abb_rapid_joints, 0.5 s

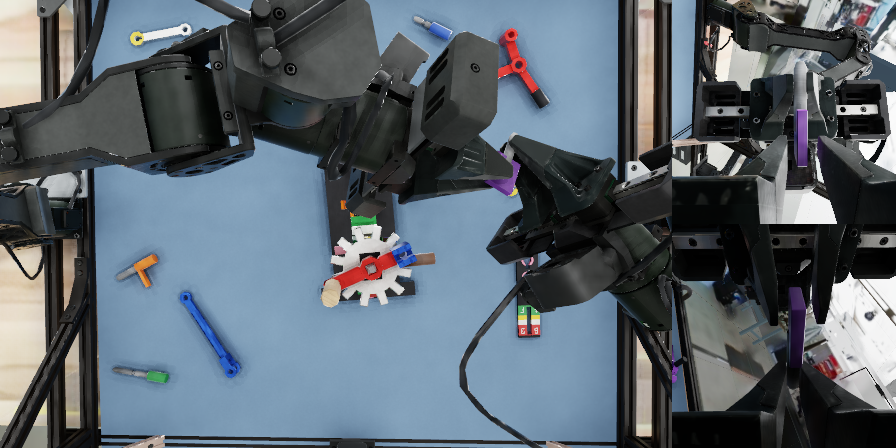R joints 18 62 36 29 62 -66, 57 -143 326, 70 72 4, 30 -35 89, 7. L joints 11 110 101 -10 26 -104, 35 -111 347, -27 -93 -26, 30 -34 89, 18. Camera 4 2 697, -2 3 -100, 0 -100 -3
T_ROB_R: MoveAbsJ [17.6,62.2,35.9,29.4,62.0,-65.8], vmax, fine, tool0;
T_ROB_R: g_MoveTo 7.1;
T_ROB_L: MoveAbsJ [11.1,109.6,101.3,-10.3,25.6,-104.5], vmax, fine, tool0;
T_ROB_L: g_MoveTo 18.4;

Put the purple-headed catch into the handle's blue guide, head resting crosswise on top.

T_ROB_R: g_MoveTo 0.0;
T_ROB_L: MoveAbsJ [10.5,111.6,103.5,-10.3,25.1,-104.8], vmax, fine, tool0;
T_ROB_L: g_MoveTo 17.4;
